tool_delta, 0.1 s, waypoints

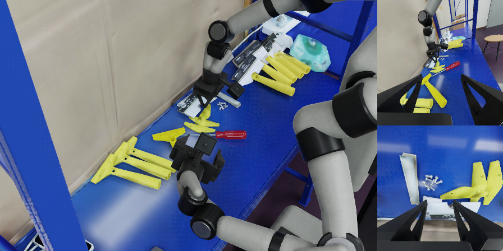R 67 1057 1079, -4 100 2, -55 -1 -83, 56. L 38 932 781, 29 18 94, 90 28 -33, 84. Camera 1081, 0 74 67, 100 0 0

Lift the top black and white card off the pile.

R497494501501498501501 L500500500499500500501
